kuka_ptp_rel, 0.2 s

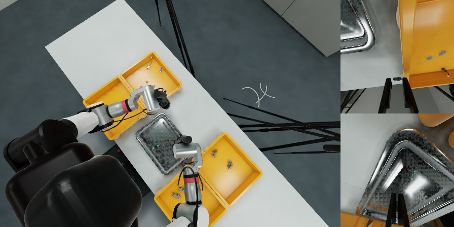R joints -58 -33 51 -83 -54 77 26, 317 -65 56, 0 0 -100, -86 -51 0, 3. L joints -42 22 -10 -88 14 79 -106, 439 199 92, 15 6 -99, 9 99 7, 18. Camera 301 -21 1019, 12 14 -98, 78 -63 0

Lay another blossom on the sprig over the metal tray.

R: GRIP(0.0)
L: PTP_REL {A1 1.12, A2 -1.07, A3 -10.35, A4 -7.12, A5 4.94, A6 1.43, A7 9.33}
L: GRIP(12.6)
